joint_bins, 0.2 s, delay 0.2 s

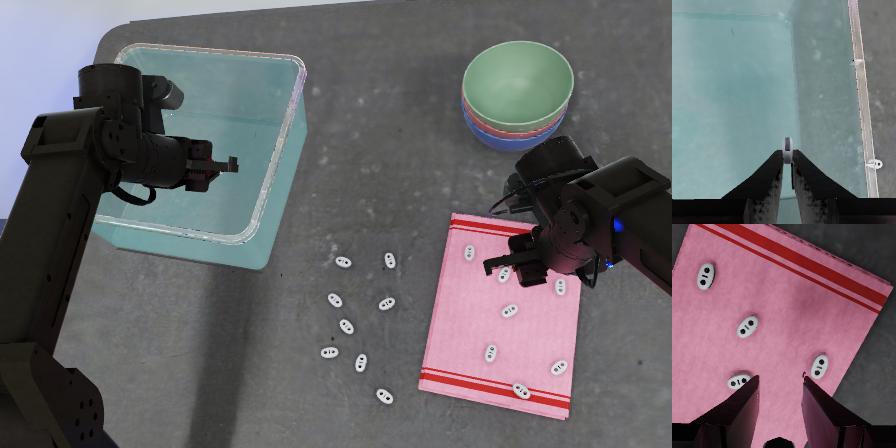R joints 28 105 80 -52 0 14, 346 -124 79, 17 11 -98, 24 -97 -7, 25. L joints 5 103 96 -56 16 11, 441 289 170, 43 -25 -87, -22 -96 17, 5. Camera 2 -7 844, 47 17 -87, 7 -99 -15

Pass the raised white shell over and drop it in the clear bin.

126 133 127 130 128 136 77 131 147 123 149 118 132 0
